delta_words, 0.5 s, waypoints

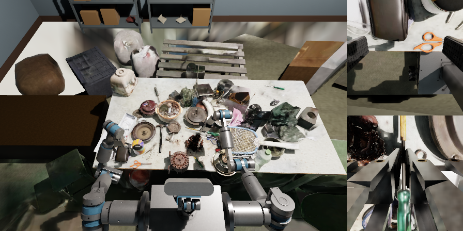R 211 1326 755, -13 96 24, 26 -20 94, 5. L -350 1224 532, 0 100 1, 100 0 -2, 93. Camera 1372, 0 83 56, 100 1 0

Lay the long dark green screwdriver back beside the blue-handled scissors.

R right 11 up 4 near 17 tipnear 5 cw 23 tipleft 2 close 5 L right 0
